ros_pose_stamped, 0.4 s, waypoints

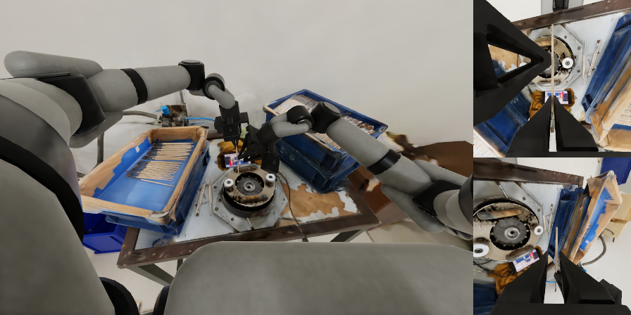R 422 43 244, -2 61 -79, -9 78 61, 19. L 486 66 245, -14 -16 -98, -5 99 -15, 4. Base. Camera 66 60 607, 70 1 -71, 1 -100 0
right_pose: {position: {x: 0.4219, y: 0.0428, z: 0.2435}, orientation: {x: -0.046, y: 0.945, z: 0.325, w: 0.004}}
right_gripper: {position: 0.0195}
left_pose: {position: {x: 0.4864, y: 0.0657, z: 0.2447}, orientation: {x: 0.022, y: -0.994, z: 0.077, w: 0.073}}
left_gripper: {position: 0.0038}
base: {forward: 0.0000, left: 0.0000, turn_left: 0.000}

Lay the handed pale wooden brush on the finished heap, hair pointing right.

right_pose: {position: {x: 0.4204, y: 0.0466, z: 0.2370}, orientation: {x: -0.046, y: 0.944, z: 0.326, w: 0.003}}
right_gripper: {position: 0.0208}
left_pose: {position: {x: 0.4870, y: 0.0573, z: 0.2444}, orientation: {x: 0.019, y: -0.994, z: 0.079, w: 0.074}}
left_gripper: {position: 0.0000}
